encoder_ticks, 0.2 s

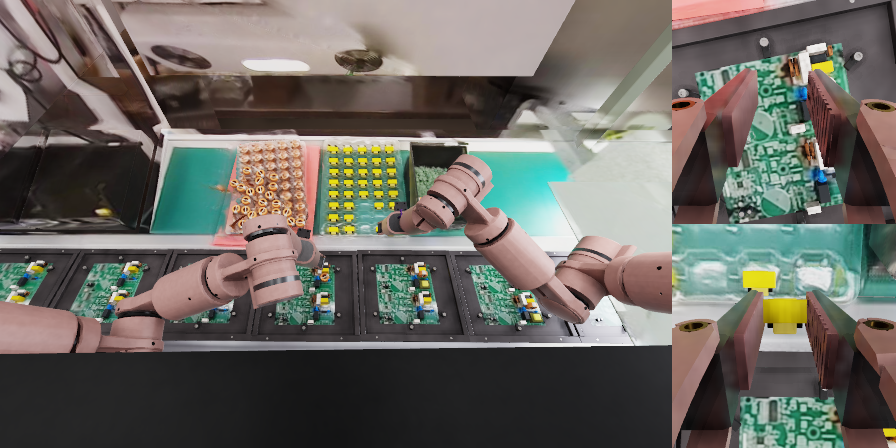R joints -61 94 59 -100 -4 100 46, 472 -148 86, 48 -1 -88, -1 -100 0, 23. L joints -106 -119 155 -95 16 112 -64, 377 64 98, 34 -7 -94, -22 -98 -1, 28. Torso joints 143. Base. Head 0 56. Camera 63 -1 711, 57 0 -82, -1 -100 0
1349,3119,2724,911,2006,3190,2576,23,839,693,3815,962,2225,3323,1324,28,143,0,0,2048,2048,2685

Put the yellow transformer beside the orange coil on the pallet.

1375,3186,2718,963,1991,3218,2589,13,857,750,3809,830,2228,3390,1360,29,143,0,0,2048,2048,2684
